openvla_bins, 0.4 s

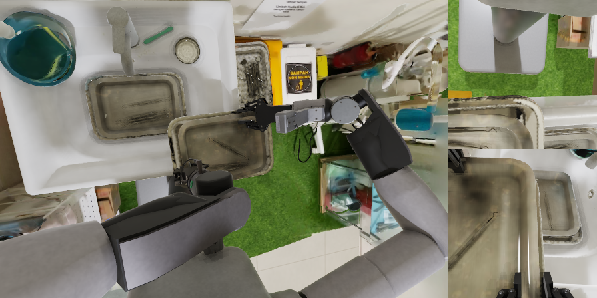R 52 -93 654, -91 0 41, -11 -97 -23, 25. L -98 51 609, -36 -13 92, -92 19 -34, 17. Camera 738, 22 16 -96

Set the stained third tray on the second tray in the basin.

128 128 128 127 129 128 0 128 128 128 128 128 128 0
